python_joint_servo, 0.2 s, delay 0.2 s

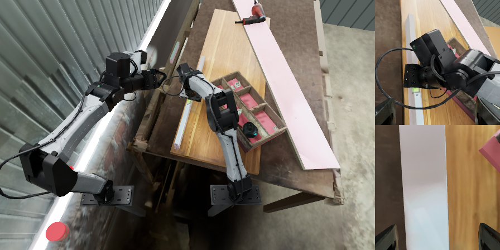R joints 23 139 114 -50 13 38, 504 -96 61, 33 -10 -94, -28 -96 0, 67. L joints -23 82 76 -22 17 -26, 383 53 350, 66 -60 -45, -36 -78 52, 67. Camera -145 -45 922, 48 -2 -87, -1 -100 2
right.servo_j([0.405, 2.420, 1.993, -0.864, 0.226, 0.656])
right.gripper.move(0.067)
left.servo_j([-0.398, 1.423, 1.322, -0.390, 0.304, -0.461])
left.gripper.move(0.067)

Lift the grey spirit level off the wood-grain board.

right.servo_j([0.417, 2.362, 2.070, -1.018, 0.215, 0.661])
right.gripper.move(0.068)
left.gripper.move(0.068)
